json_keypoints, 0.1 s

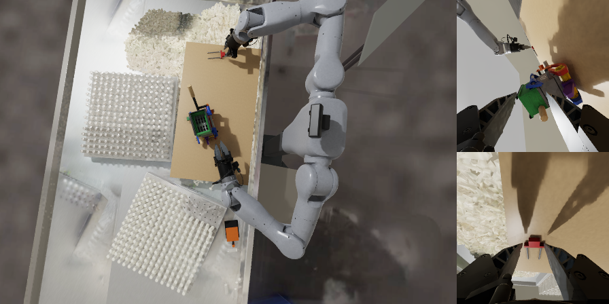R 411 -419 102, 45 7 -89, -17 98 -1, 39. L 395 82 194, 37 -93 -3, 46 21 -86, 52. Camera 334 175 1167, 1 -7 -100, -99 -10 0
{"right": {"points": [356.3, -427.9, 208.9, 415.8, -448.6, 102.6, 405.6, -390.4, 102.0]}, "left": {"points": [350.8, 193.4, 197.4, 411.3, 89.2, 162.9, 378.1, 74.3, 225.4]}}

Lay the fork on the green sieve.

{"right": {"points": [361.7, -426.0, 196.4, 420.9, -446.8, 89.9, 410.5, -388.5, 89.3]}, "left": {"points": [350.9, 193.4, 197.5, 411.5, 89.2, 162.8, 378.1, 74.3, 225.8]}}
